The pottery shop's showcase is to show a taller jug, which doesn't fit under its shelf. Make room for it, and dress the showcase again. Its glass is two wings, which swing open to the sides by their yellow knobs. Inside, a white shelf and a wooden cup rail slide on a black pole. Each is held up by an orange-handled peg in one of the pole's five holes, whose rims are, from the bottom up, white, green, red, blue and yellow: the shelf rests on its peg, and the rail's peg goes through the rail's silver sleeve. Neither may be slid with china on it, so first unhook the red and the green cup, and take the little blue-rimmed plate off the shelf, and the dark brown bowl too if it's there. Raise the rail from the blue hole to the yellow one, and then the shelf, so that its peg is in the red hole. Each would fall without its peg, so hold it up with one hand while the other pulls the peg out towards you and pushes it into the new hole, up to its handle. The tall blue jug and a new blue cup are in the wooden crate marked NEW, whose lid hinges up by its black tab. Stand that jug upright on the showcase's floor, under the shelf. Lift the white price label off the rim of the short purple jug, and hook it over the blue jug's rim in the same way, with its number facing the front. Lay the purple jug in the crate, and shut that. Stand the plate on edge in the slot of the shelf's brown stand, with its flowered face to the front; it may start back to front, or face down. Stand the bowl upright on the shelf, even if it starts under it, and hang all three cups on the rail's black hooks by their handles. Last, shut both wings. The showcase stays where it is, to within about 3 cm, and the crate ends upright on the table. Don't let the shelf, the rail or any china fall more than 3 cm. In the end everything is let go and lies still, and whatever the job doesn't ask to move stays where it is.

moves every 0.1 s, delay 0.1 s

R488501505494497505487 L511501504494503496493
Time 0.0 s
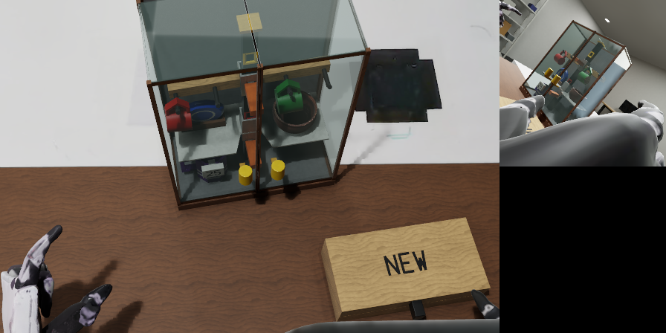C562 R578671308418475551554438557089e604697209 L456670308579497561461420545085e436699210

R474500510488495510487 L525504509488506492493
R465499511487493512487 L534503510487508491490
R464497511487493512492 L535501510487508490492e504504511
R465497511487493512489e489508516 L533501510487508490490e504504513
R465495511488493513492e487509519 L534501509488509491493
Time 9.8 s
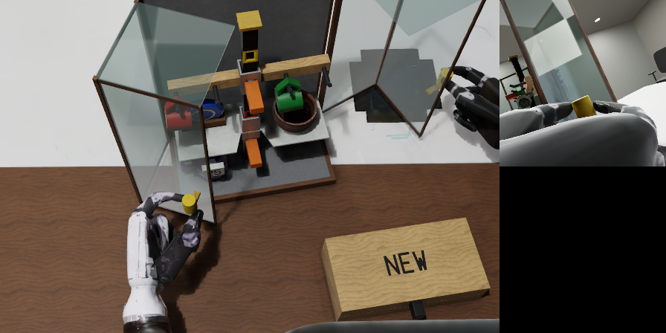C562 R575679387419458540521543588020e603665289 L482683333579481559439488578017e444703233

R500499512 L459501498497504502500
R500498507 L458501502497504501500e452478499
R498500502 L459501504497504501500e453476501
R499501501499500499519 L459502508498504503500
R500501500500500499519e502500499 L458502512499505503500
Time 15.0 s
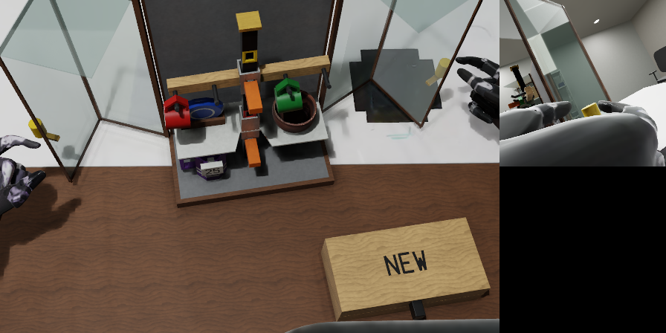C562 R580676387419458541521545587028e604662290 L437675343593469521473485595036e416686247

L533497489501503497506
L534494497501503497509
L535494505501502497509
L536493507502502497506
L536492512502503497507
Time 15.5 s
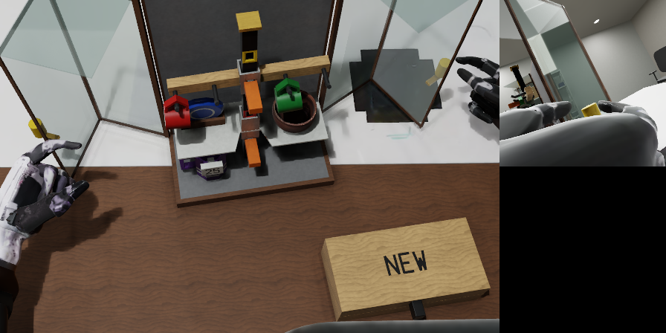C562 R580676387419458541521545587028e604662290 L453673342592464518475484596044e423692246

L534493516501502496507
L531493517502502496505
L521495511501502498500
L516497511501501498500
L514499512
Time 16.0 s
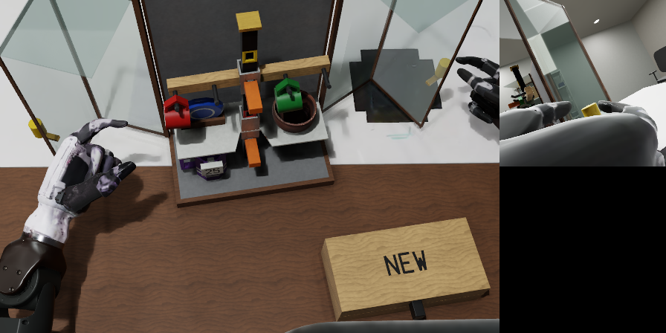C562 R580676387419458541521545587028e604662290 L464670348590460515477484596049e431694253

L514500512501501498500
L512499510
L510499508
L509499506
L508499506500501499500
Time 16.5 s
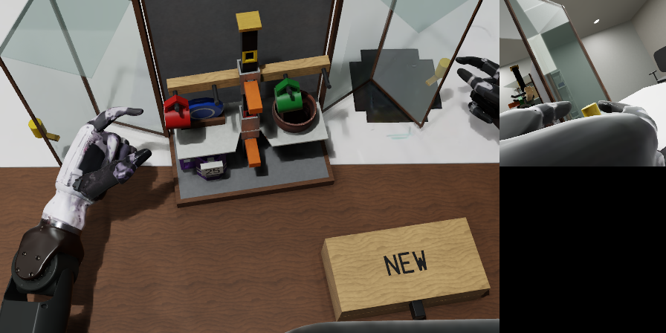C562 R580676387419458541521545587028e604662290 L469671353590458514478484596049e435694258

L507499506
L507499506501500499500
L506499505
L504499503
L502499501
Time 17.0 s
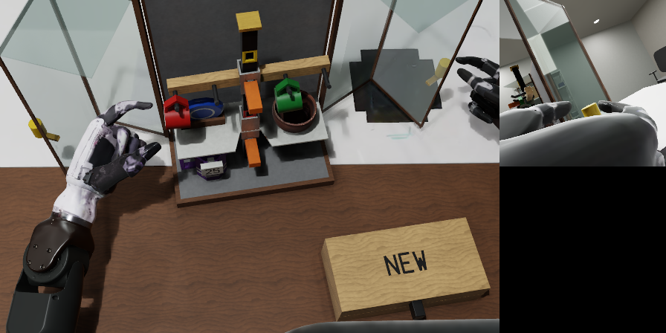C562 R580676387419458541521545587028e604662290 L472671355589457514478484596049e437694260

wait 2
L508498503
L512496505
L514495505
L509497503
L507498502
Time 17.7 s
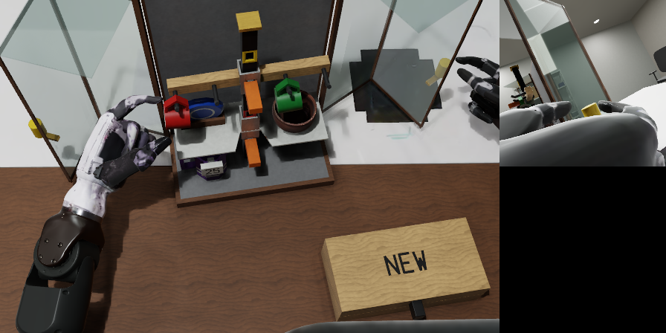C562 R580676387419458541521545587028e604662290 L476670357589457513478483596049e439694262

L507498503
L508498503
L509498503
L508498503
L507498502
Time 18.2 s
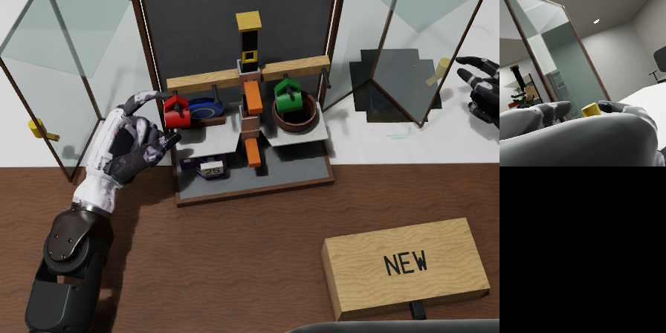C562 R580676387419458541521545587028e604662290 L479669358589457513477483596049e441694263

L504499501
L502499500
L501499500500501501463
L501499500500501500463
L501500501500500500486
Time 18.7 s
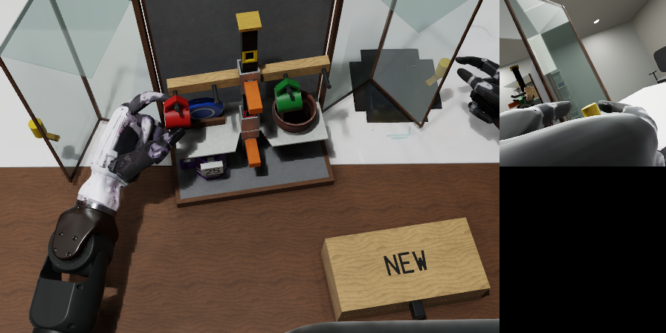C562 R580676387419458541521545587028e605662290 L480669358589457513478483596030e441694264

L501500500500500500491
L500500500500500500491
L500500500500500500491
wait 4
R500499485503496499500 L501496495
R501497470506493498500 L502492489
R506500462506493497500 L503489485
R508504475503497497500 L500495490
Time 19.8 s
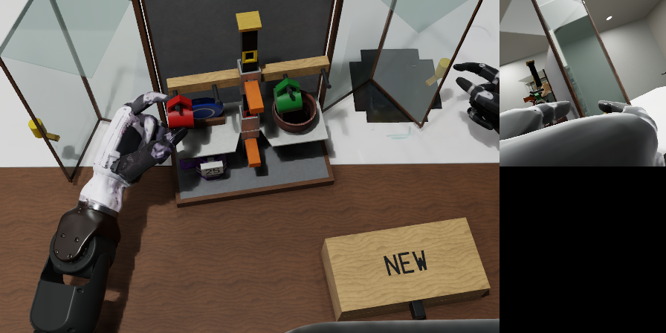C562 R579674378415457531514539591028e611665284 L481666355589457513478483596030e441695262

R494503481504498496506 L501500486501501501490
R478498480507496495506 L502504480501501503490
R469497476508494495500 L503506475501501503490
R481501484505496497500 L501505483
R478501489504495497505 L503512489502502505490
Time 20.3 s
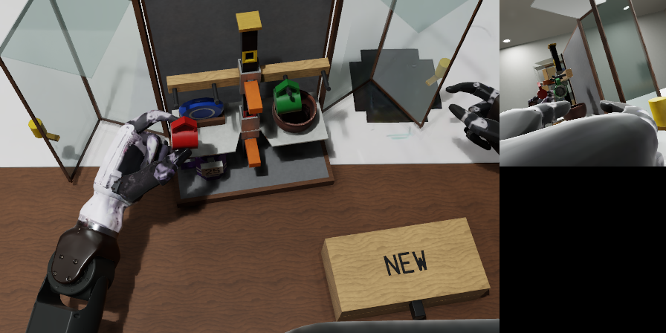C562 R571673368411460522511528595031e617668277 L483666347591459510480481596030e439697256

R471499491505495496505 L505518490504504509490
R462496490507494496500 L506522490504505510490
R474497493505495498500 L503516494502503507490
R471498496503495498505 L504514494503503507490
R466497498504494497505 L506515491505505509490
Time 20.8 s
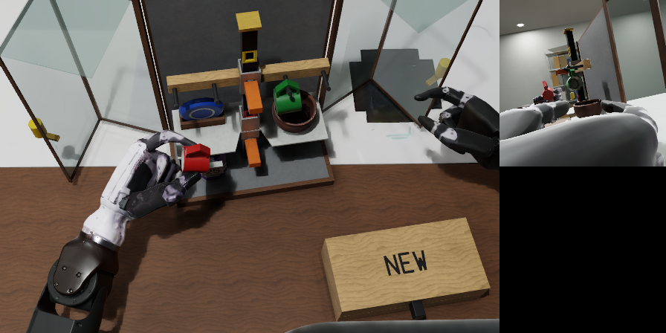C562 R560673365407466514507520598034e615670277 L487673343596472502490472595030e437697254

R459493498506493497500 L507518491504505510490
R469494498504495498500 L504512494502503507490
R470495500504496499500 L504510494503504507490
R466497502504495498500e479505512 L507512492504505509490e503502500
R460495503505495497500 L508514492504505510490e505502500
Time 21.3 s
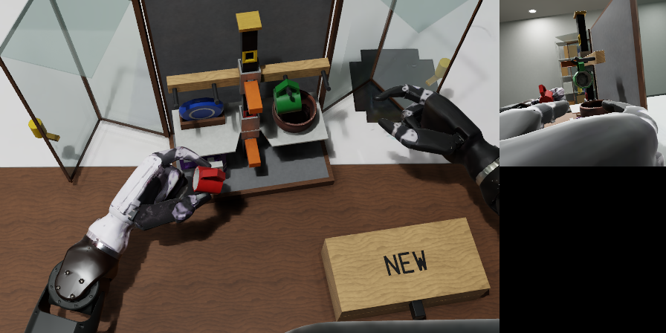C562 R545672364404471504501512599034e609670281 L491681338599489491505465594030e435696254

R469494501503496500500 L504507496503502505490
R470495502503496499500 L504507496503503506490
R465498503503497497500 L507510493503504509490
R461497504504497497500 L508511492503505510490
R469496501503497499500 L506506494502504507490
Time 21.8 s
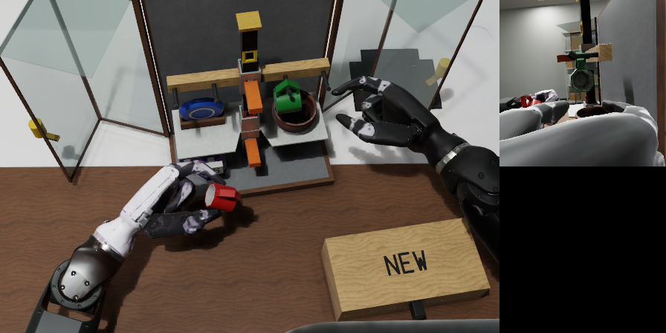C562 R529670365403475497495507600034e601671286 L495687336599503485515463592030e436696255

R484497500 L508507493504505510490e501499503
R495499500 L511511490505507515490e499498505
L513511490505508515490
L513510490506509516490
L512510491506509517490
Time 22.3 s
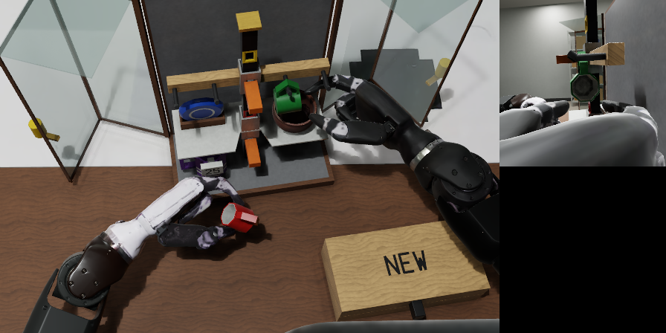C562 R524670365404474495493506600034e597671288 L501693331593528474535462586030e434694257

L511509492506509517490
L510509492506509516490
L510509492506509516490
L510508493505508517490
L510507494505508517490
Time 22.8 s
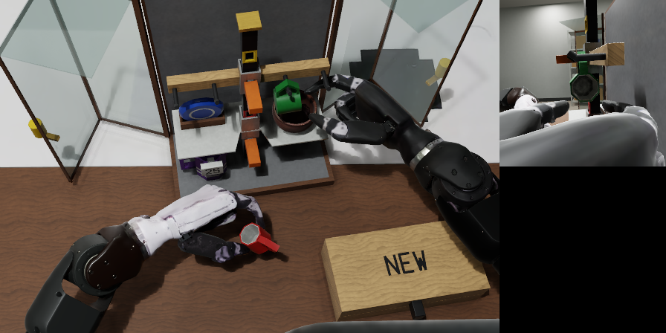C562 R524670365404474495493506600034e597671288 L507699327575556465558469576030e432690264

L510505495506508517490
L509506495506508518490
L509505495505508518490
L510504495505508517490
L509505497506507515490
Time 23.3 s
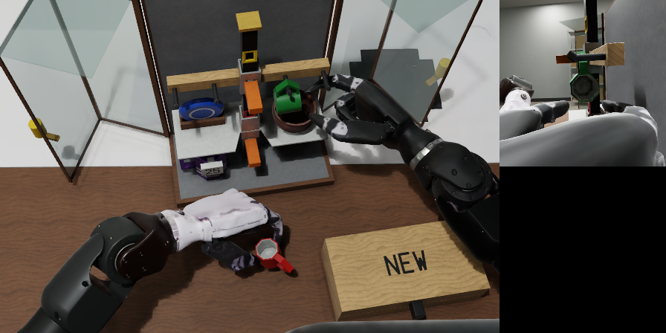C562 R524670365404474495493506600034e597671288 L511704324548579463575486565030e432685271

L509506498505506512490
L508506498503505508490
L506506498502503504490
L502506499
L501507499
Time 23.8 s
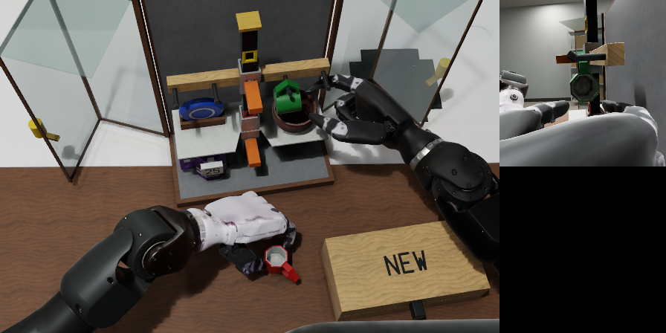C562 R524670365404474495493506600035e597671288 L513708323534587464580493559030e434683276

L500508500
L501509499
L501508499
L501504499
L500503500
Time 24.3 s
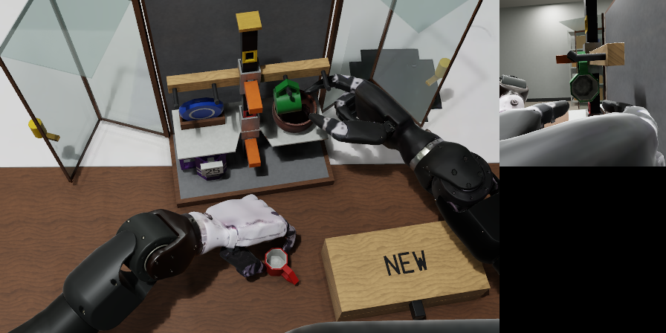C562 R524670365404474495493506600035e597671288 L513710323535587465580492559030e434684275

L500503499499500500533
L500503499499500500533
L500502500500500500517
hold
hold
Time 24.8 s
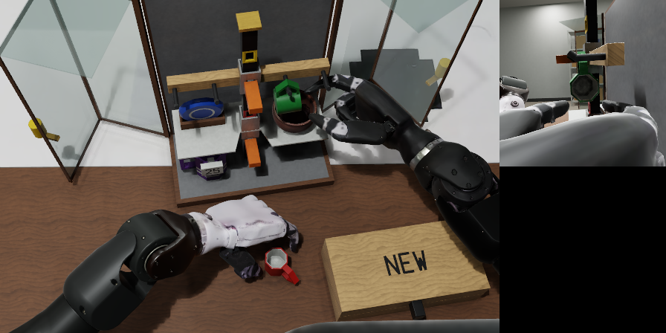C562 R524670365404474495493506600035e597671288 L513711323534587464580493559051e434684275

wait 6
R494496500 L498494501
R488494499499499500500 L497488502
R487492498 L497486503
R492494499 L498489503
R492496499 L497490503
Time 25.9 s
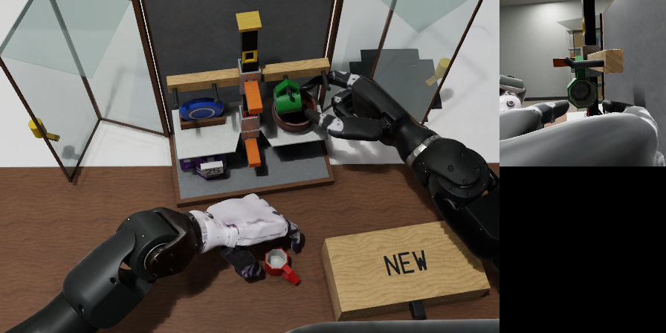C562 R522668365403475496494506600035e596670289 L513708323534587464581492559052e434683276

R492497499 L497491502
R491496498 L496490502
R492495498499499501500 L496490502
R492495498 L497490503
R492496499 L497491503
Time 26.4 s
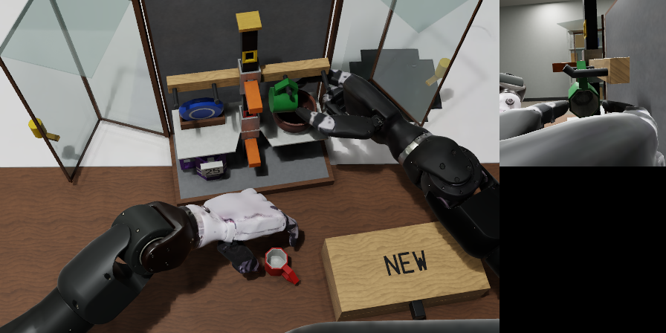C562 R519666365403475496494507600035e595670290 L512705323534587464581493559052e433682277

R495497499 L498493502
R497499499 L498496501
R499500499499500500478 L498497501
R499500500499500500478 L498498501
R499499499499500500488 L498498501
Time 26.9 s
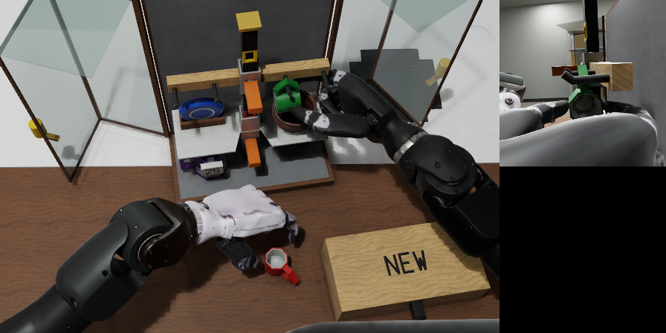C562 R518666365403475496494507600033e595670290 L512704324534587464581493559052e433681277

R499500499499500500488 L499498500
R499500499500499500488
hold
hold
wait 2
R501495494 L488491503
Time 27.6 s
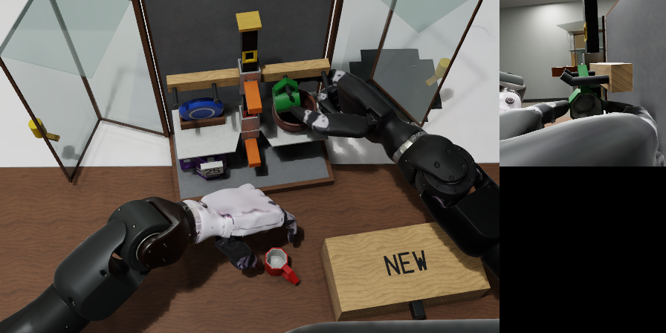C562 R518665365403475495493507600033e595670290 L512703324534587464580493559052e432680278

R502490488 L478481505
R502489487 L475478508
R506495482501500499490 L474477508501499500508
R508499476502498499490 L473477507501500500508
R508501477502498499490 L475479507501500501505
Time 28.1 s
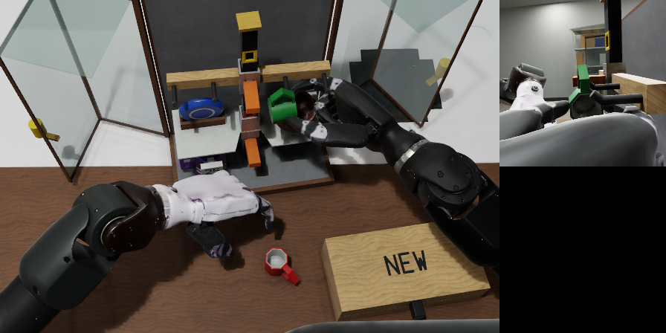C562 R517661355404475490489506599033e599670288 L501693326535586463580493560057e425674278

R507507483504495498490 L475479507501500501509
R505510486507492497490 L473477507501500501508
R503511490507492496490 L474479508502499501505
R503510491507492496490 L474478508502499500508
R501509490508490495490 L473477507500500500508
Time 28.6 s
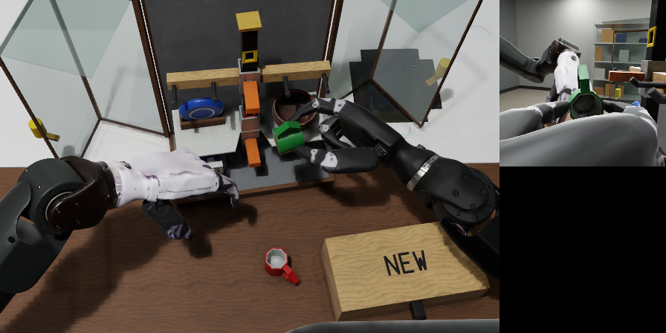C562 R518664347405481475475496597033e603671285 L489683328535586463580492559065e417666278

R501507492507492496490 L474480508501500501505
R500505493508493496490 L474479509
R499506491509491495490 L473477507
R499505492508492495490 L474479508
R496505491509491493490 L485488506e489482499
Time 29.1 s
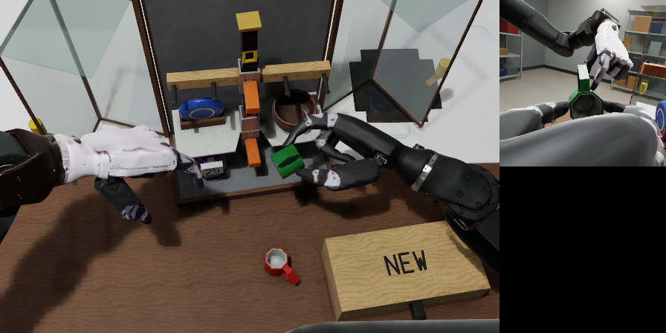C562 R518668341409493458460485590033e603669287 L477672330534587464581493559068e412659277

R494506488511489492490e491501504 L495497503e493487499
R492505488512489491490e489502505 L498501501
R491503490512490493490
R488505487513490491490
R487504488513490490490
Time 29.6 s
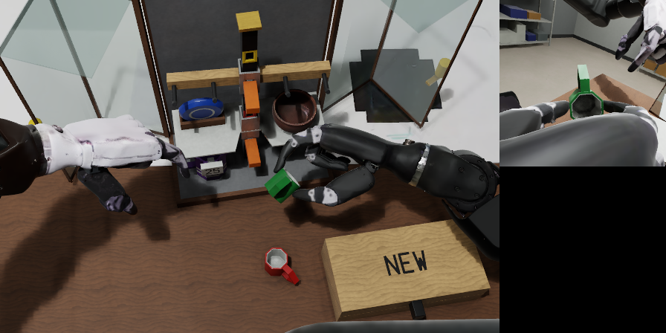C562 R515673335419518444441476577033e600668289 L475671331534587464580493559068e409655277

R485506486513489490490e488499507
R483506486513489490490e486501506
R480505485512490492490
R480506484513490491490
R479508483514490490490 Le497495500
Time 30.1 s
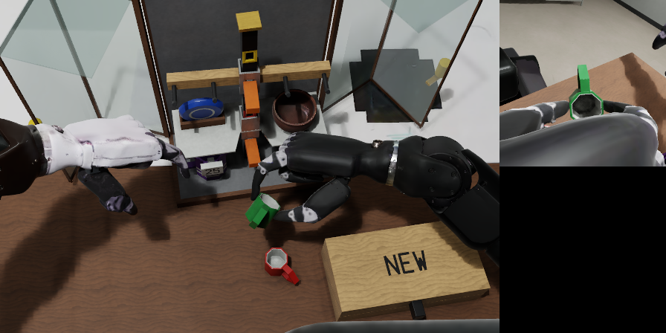C562 R507679327436546438424474559033e594666293 L475671331534587464580493559068e409654277

R477510482514490490490 Le497494499
R474512481514491491490
R472513480513491491490
R470514480513492491490
R470514480513492491490
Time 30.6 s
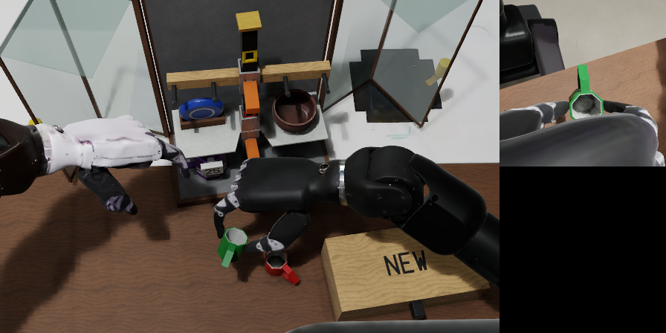C562 R497688318458571444411479540033e588664296 L475671331534587464580493559068e409653277

R477508485508494495490
R476509486508494496490
R473515486511494494490
R475513486509494495490e480492507
R471510484508493496490e476490508
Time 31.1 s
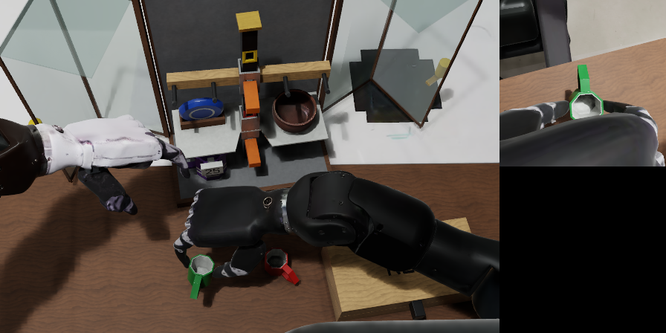C562 R485695310472583453405483527033e577664298 L475671331534587464581493559068e408653277

R470513488511494494490
R470513488510495495490
R471512487507495496490
R477512492506497497490
R482510495505498498490
